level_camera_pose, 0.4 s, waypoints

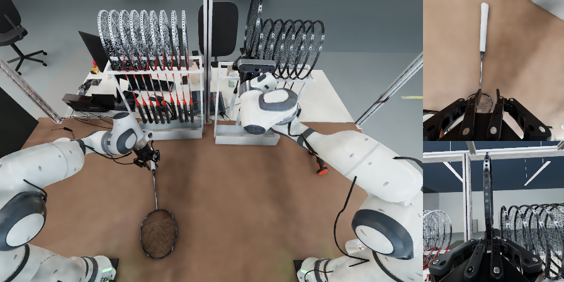R 156 395 716, 2 -19 98, 100 2 -1, 10. L -297 913 473, 19 97 -17, 92 -11 38, 41. Camera 1116, 2 81 58, 100 -3 0
R539599429502481598600502499010 L426728368519597483592489538041

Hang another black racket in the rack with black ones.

R540619438501497600600501499000 L418754367506598482597499525040
